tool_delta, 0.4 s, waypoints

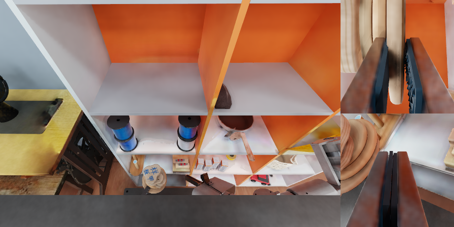R 79 705 199, -64 55 53, 76 46 45, 0. L -113 784 169, 50 2 87, -1 100 -2, 9. Base. Camera 660, 0 77 64, 100 0 0

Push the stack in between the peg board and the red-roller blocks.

R514453560503498497500 L493553511490501500491 B500500499
